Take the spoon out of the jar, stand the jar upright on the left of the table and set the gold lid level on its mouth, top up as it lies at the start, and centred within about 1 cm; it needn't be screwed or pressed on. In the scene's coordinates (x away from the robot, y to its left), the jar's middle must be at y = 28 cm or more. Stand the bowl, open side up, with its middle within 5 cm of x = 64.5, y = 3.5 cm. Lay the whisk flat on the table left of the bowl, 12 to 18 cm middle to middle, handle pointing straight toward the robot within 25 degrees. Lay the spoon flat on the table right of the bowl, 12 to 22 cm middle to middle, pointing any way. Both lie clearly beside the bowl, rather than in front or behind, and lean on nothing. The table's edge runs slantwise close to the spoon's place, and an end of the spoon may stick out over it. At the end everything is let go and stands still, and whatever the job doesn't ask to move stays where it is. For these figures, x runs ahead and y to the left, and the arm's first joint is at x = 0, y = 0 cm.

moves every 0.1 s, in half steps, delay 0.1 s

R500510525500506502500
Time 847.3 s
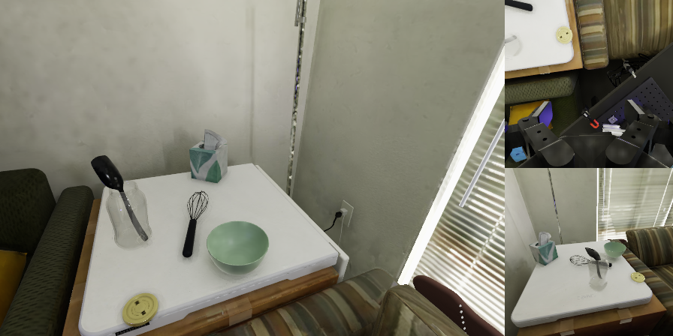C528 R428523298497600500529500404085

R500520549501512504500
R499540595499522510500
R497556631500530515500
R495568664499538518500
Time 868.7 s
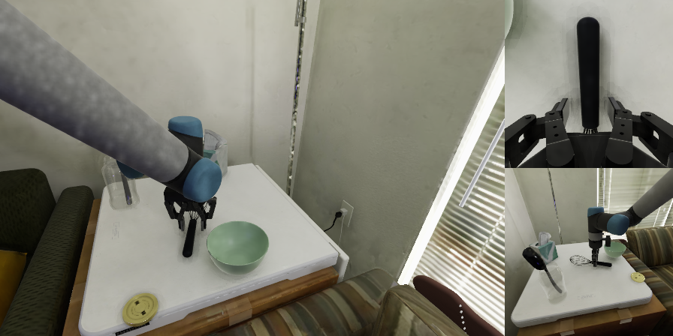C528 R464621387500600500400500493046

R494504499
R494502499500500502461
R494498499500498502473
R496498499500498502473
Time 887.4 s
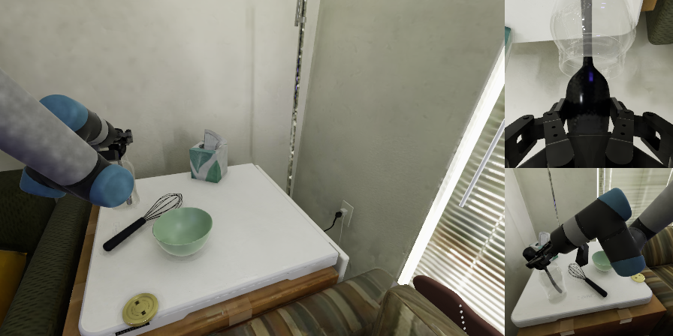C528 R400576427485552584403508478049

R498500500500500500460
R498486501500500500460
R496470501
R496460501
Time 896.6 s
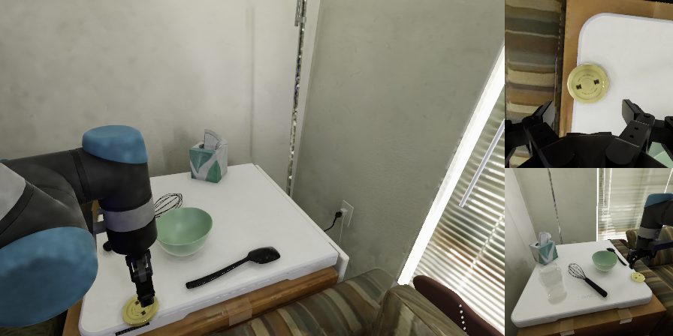C528 R452611330499600500449500586079

R488526491
R493514494
R495508497
R497504497
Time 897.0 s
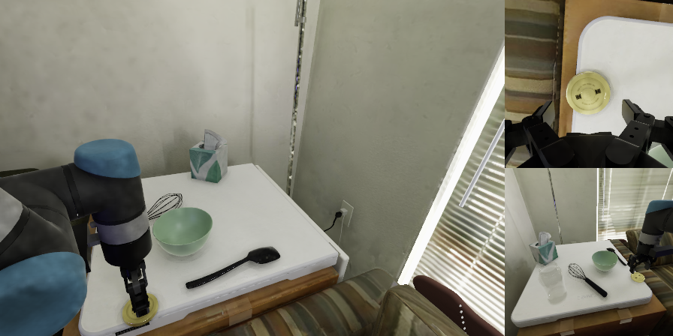C528 R451615329500600500449500586079

R497502497
R497502497
hold
hold
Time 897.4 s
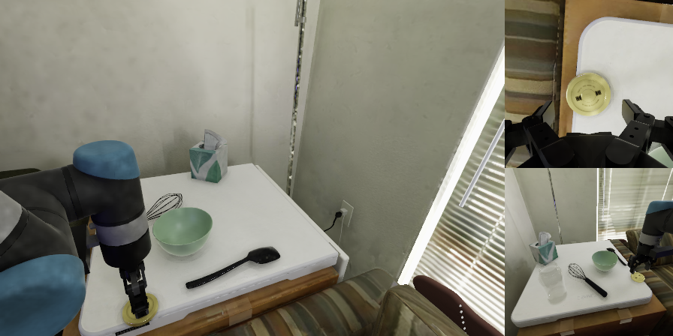C528 R450616329500600500449500586079

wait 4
R500518502
R498538501
R498550501
R498554500
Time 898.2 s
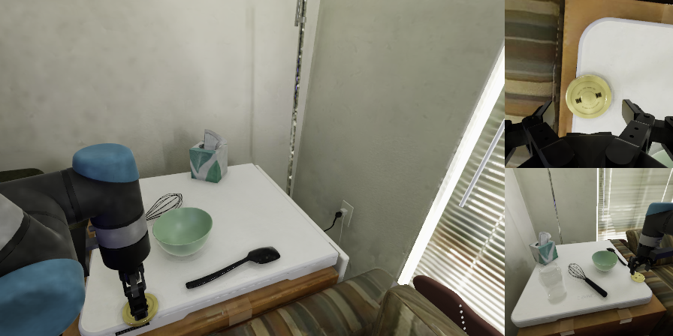C528 R450618329500600500449500586079

R498548500
R498540500
R498530500
R500522500
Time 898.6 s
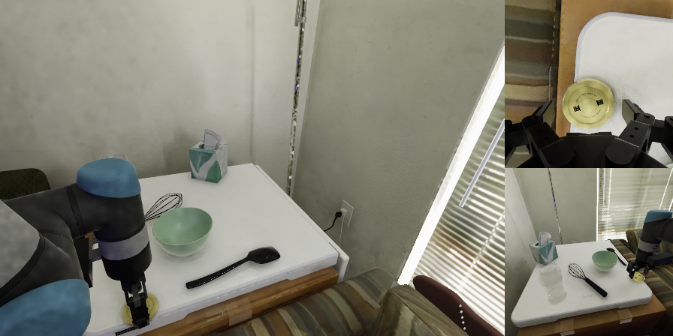C528 R450623329500600500449500586079

R500512500500500500494
R500504500500500500494
R500498500500500500487
R500494500500500500487
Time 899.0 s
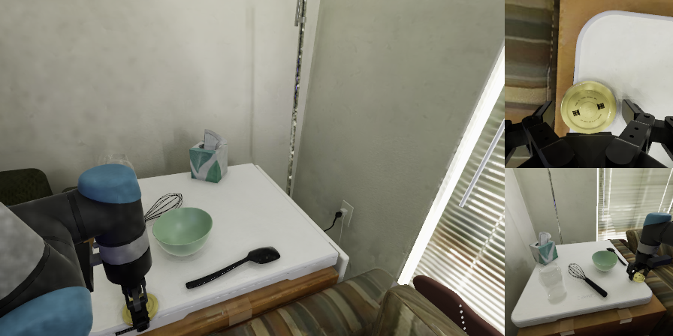C528 R450625328500600500449500586078

R500492500500500500481
R502490500500500500485
R502492500500500500460
R501494502500502500460
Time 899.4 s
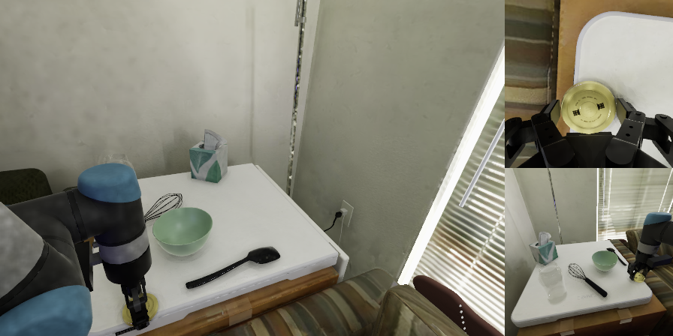C528 R450625328500600500449500586065

R501496502500502500460
R501496502500502500460
R501496502500500500460
R501496502500500500460
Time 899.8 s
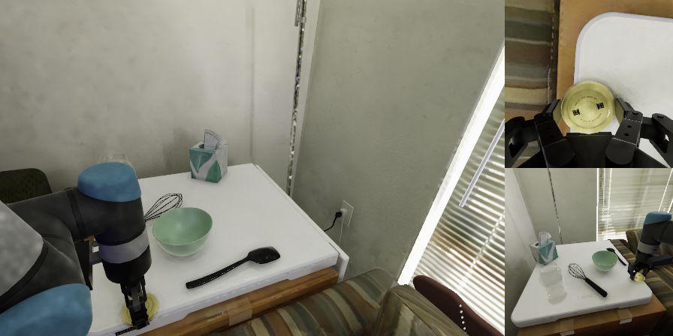C528 R449625328500600500450500586062

hold
hold
hold
hold
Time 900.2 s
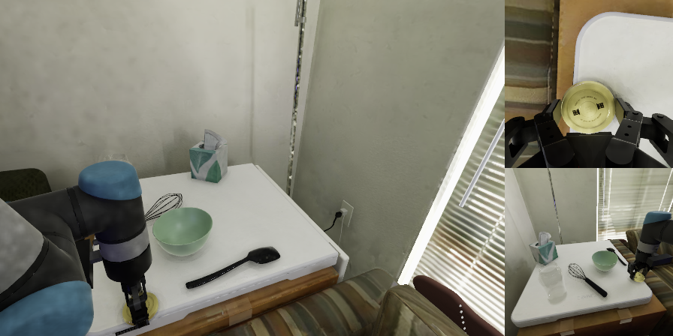C528 R450624329500600500450500587062

hold
R495480513500506500490
R489456528500514500490
R477420558500526500490
R466388584500536500490
R455368612500546500490
R445358633500552500490
